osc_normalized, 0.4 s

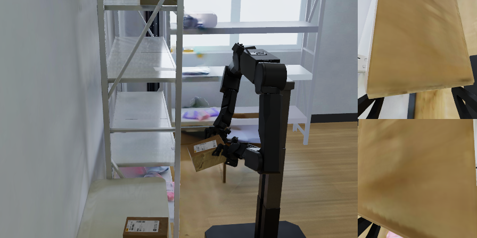R 164 -239 125, 51 51 -70, 76 12 64, 89. L 146 -84 112, 50 -66 -56, -79 -8 -61, 92. Camera 554 1788 1030, -9 -93 -34, -100 10 0

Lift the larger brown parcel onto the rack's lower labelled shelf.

[0.261, -0.544, 0.123, -0.016, 0.009, 0.145, -0.78, 0.182, -0.561, 0.115, -0.040, 0.001, 0.099, -0.84]
